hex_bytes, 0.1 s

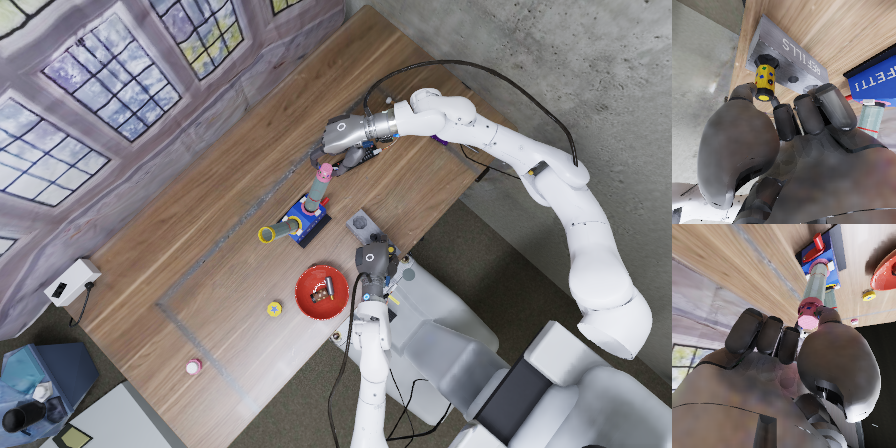R -20 860 295, -28 90 -32, 90 13 -42, 28, tips -48 -142 236, -45 -181 236, -17 -140 135, 2 -140 134, 18 -144 125. L 161 1006 99, 33 93 17, -47 0 88, 28, tips -60 146 227, -59 185 228, -28 144 137, -6 147 132, 11 152 128. Camera 1123, 0 98 17, 100 0 0

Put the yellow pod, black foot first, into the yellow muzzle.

800800800800800800FFF800800800800800800800800800800800800800800800800800800800800800FFF800800800800800800800800800800800800800800800
